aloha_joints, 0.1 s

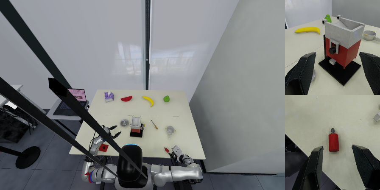R joints 36 -106 33 -2 73 -50 28, 166 -268 55, 58 52 -63, 68 -73 1, 41. L joints -2 62 20 -20 -59 25 -43, 290 154 190, 63 -77 -11, -78 -63 1, 60. Camera -76 -66 1005, 67 3 -74, 1 -100 -3
[-0.043, 1.076, 0.356, -0.354, -1.030, 0.437, -0.746, 0.73, 0.632, -1.848, 0.568, -0.032, 1.273, -0.874, 0.487, 0.50]

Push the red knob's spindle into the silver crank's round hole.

[-0.043, 1.076, 0.356, -0.354, -1.030, 0.437, -0.746, 0.74, 0.651, -1.850, 0.580, -0.026, 1.266, -0.873, 0.491, 0.50]
